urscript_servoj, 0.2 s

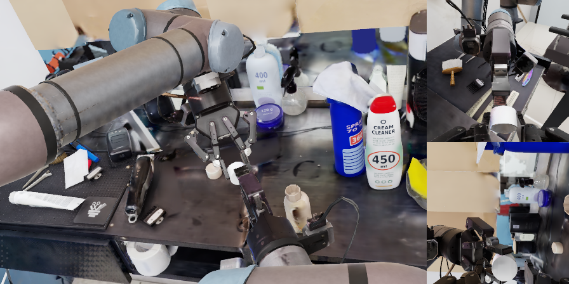R joints 118 -39 105 -247 -68 -89, 541 246 192, 64 77 2, 1 1 -100, 53. L joints 89 -59 76 -74 -124 -41, 561 275 195, -45 -55 -71, -77 64 -1, 35. Camera 87 -176 844, 53 54 -66, 54 -81 -23
servoj([2.0578, -0.6783, 1.8267, -4.3056, -1.1910, -1.5564]) # right
rq_move(101) # right
servoj([1.5456, -1.0356, 1.3188, -1.2922, -2.1634, -0.7089]) # left
rq_move(153) # left

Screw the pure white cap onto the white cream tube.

servoj([2.0636, -0.6722, 1.8062, -4.2901, -1.1971, -1.5544]) # right
rq_move(102) # right
rq_move(255) # left
